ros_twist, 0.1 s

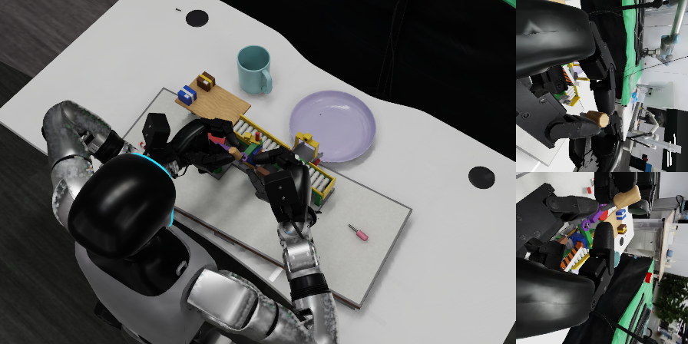R 271 -12 256, -8 99 -10, 98 9 20, 14, tips -9 73 129, -6 97 127, -48 45 62. L 265 24 278, 8 -99 12, -98 -10 -15, 14, tips 6 -79 129, 8 -96 128, -40 -46 63. Camera -286 -384 1383, 42 27 -86, 55 -84 0

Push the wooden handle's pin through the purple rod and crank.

right_twist: {linear: {x: -0.002, y: -0.012, z: 0.000}, angular: {x: 0.00, y: 0.00, z: 0.00}}
right_gripper: {position: 0.020}
right_thumb: {thumb_x: 0.000, thumb_y: 0.000, thumb_z: 0.000}
right_index: {index_x: 0.000, index_y: 0.000, index_z: 0.000}
right_middle: {middle_x: 0.000, middle_y: 0.000, middle_z: 0.000}
left_twist: {linear: {x: 0.000, y: 0.000, z: 0.000}, angular: {x: 0.00, y: 0.00, z: 0.00}}
left_gripper: {position: 0.000}
left_thumb: {thumb_x: 0.000, thumb_y: 0.000, thumb_z: 0.000}
left_index: {index_x: 0.000, index_y: 0.000, index_z: 0.000}
left_middle: {middle_x: 0.000, middle_y: 0.000, middle_z: 0.000}
